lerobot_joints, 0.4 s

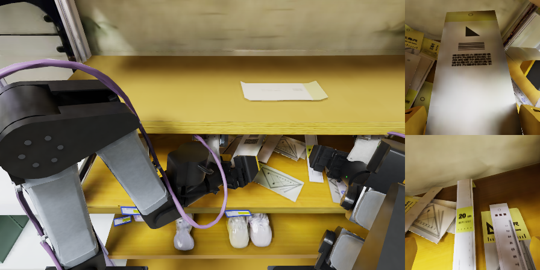R joints -36 50 4 23 -25 -1, 261 -330 98, 93 -14 -35, -21 -97 -15, 92. L joints -54 99 19 70 -7 -33, 247 -82 103, 67 -73 -17, -57 -64 52, 73. Camera -155 6 526, 76 1 -65, 0 -100 -1
{"right_j1.pos": -35.5, "right_j2.pos": 50.1, "right_j3.pos": 4.2, "right_j4.pos": 23.4, "right_j5.pos": -24.7, "right_j6.pos": -0.9, "right_grip.pos": 99, "left_j1.pos": -54.3, "left_j2.pos": 98.9, "left_j3.pos": 18.9, "left_j4.pos": 70.2, "left_j5.pos": -6.8, "left_j6.pos": -32.9, "left_grip.pos": 79}

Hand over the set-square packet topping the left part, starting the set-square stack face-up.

{"right_j1.pos": -17.1, "right_j2.pos": 27.2, "right_j3.pos": 3.4, "right_j4.pos": -0.3, "right_j5.pos": -9.0, "right_j6.pos": 27.8, "right_grip.pos": 100, "left_j1.pos": -57.2, "left_j2.pos": 99.0, "left_j3.pos": 18.0, "left_j4.pos": 70.5, "left_j5.pos": -6.2, "left_j6.pos": -56.2, "left_grip.pos": 71}
